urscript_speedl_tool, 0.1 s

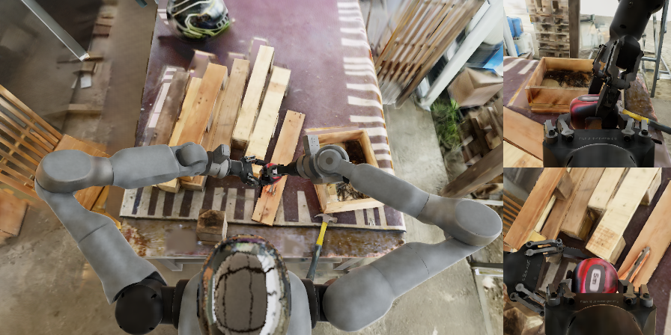R 83 1045 472, -48 84 26, 87 43 24, 68. L 75 1046 469, 85 52 8, 13 -6 -99, 71. Camera 1282, 1 90 43, 100 -1 0

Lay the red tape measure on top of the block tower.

speedl(in_tool([0.007, -0.007, 0.000, 0.00, 0.00, 0.00]), a=5) # right
rq_move(45) # right
speedl(in_tool([0.001, 0.032, 0.009, -0.09, 0.00, 0.02]), a=5) # left
rq_move(114) # left
